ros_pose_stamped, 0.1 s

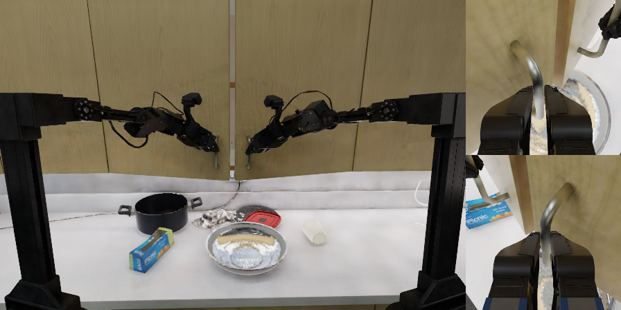R 488 -47 435, 57 65 -49, 76 -65 2, 6. L 485 63 443, 60 -64 -48, -74 -68 -3, 8. Camera -315 17 628, 97 -1 -25, -1 -100 0
right_pose: {position: {x: 0.4879, y: -0.0473, z: 0.4350}, orientation: {x: -0.784, y: -0.365, z: -0.460, w: 0.202}}
right_gripper: {position: 0.0058}
left_pose: {position: {x: 0.4847, y: 0.0631, z: 0.4432}, orientation: {x: 0.786, y: -0.352, z: 0.469, w: 0.194}}
left_gripper: {position: 0.0077}

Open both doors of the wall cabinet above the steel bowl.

right_pose: {position: {x: 0.4269, y: -0.0730, z: 0.4280}, orientation: {x: -0.772, y: -0.399, z: -0.439, w: 0.229}}
right_gripper: {position: 0.0000}
left_pose: {position: {x: 0.4215, y: 0.0845, z: 0.4334}, orientation: {x: 0.773, y: -0.391, z: 0.448, w: 0.222}}
left_gripper: {position: 0.0000}
